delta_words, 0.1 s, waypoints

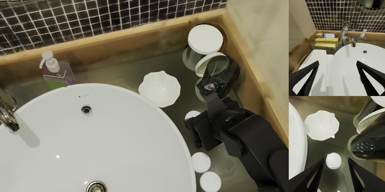R 127 597 245, -33 78 54, 85 0 52, 65. L -282 462 27, -36 36 86, 93 0 38, 99. Camera 622, 0 89 45, 100 0 0

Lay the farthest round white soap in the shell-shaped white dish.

R left 4 down 12 near 6 tipnear 1 ccw 1 close 7
